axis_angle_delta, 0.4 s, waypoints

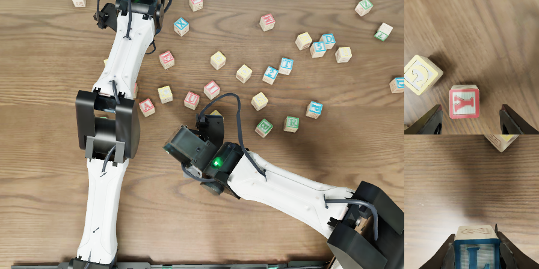R 265 32 68, 40 7 -92, 0 -100 -7, 30. L 553 218 70, 26 36 -89, 87 -50 6, 45. Camera 35 63 900, 32 -3 -95, -1 -100 3

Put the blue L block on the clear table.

right position: 0.0 0.0 -2.2; rotation: -0.86 0.52 0.00 2.8; gripper: 1.4
left position: 0.0 0.8 -2.4; rotation: 0.78 0.59 0.21 3.4; gripper: 5.2
